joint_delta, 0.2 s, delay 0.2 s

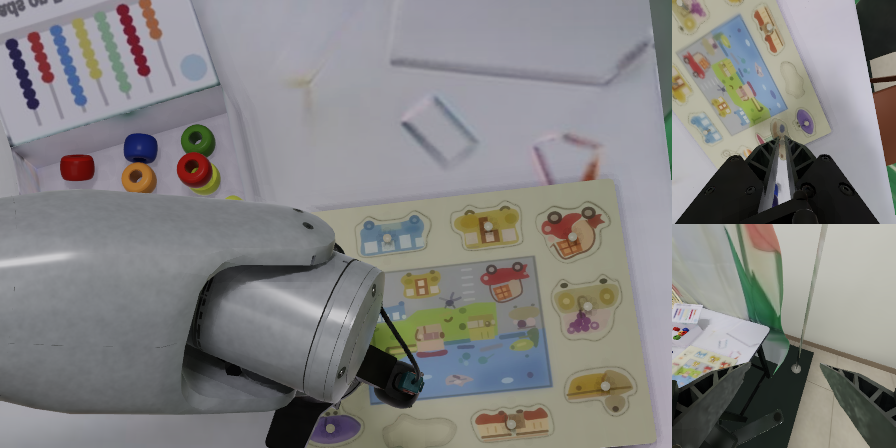R joints 11 34 -11 -120 66 33 31, 354 -396 328, 75 31 -58, 38 -92 0, 78. L joints 2 -49 35 -120 -26 53 -36, 260 113 70, 1 0 -100, -94 34 -1, 6. Camera 154 6 858, 27 13 -95, 4 -99 -12

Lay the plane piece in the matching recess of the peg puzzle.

L515400512501192568775494
